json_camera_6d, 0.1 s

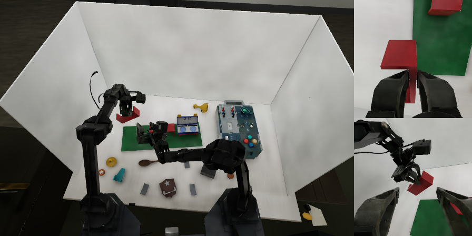R -160 32 974, -49 -62 61, 78 -1 63, 65. L -271 -24 1136, 4 56 83, 10 82 -56, 10. Camera 1059, 1 -57 -82
{"right": {"position": [-0.160, 0.032, 0.974], "rotation": [0.385, -0.781, -0.491, 0.780, -0.009, 0.625], "gripper": 0.065}, "left": {"position": [-0.271, -0.024, 1.136], "rotation": [0.994, -0.108, 0.028, 0.105, 0.819, -0.564], "gripper": 0.010}}

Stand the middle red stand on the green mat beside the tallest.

{"right": {"position": [-0.160, 0.032, 0.974], "rotation": [0.387, -0.781, -0.491, 0.779, -0.009, 0.627], "gripper": 0.066}, "left": {"position": [-0.257, -0.021, 1.111], "rotation": [0.953, -0.303, 0.031, 0.261, 0.762, -0.592], "gripper": 0.000}}
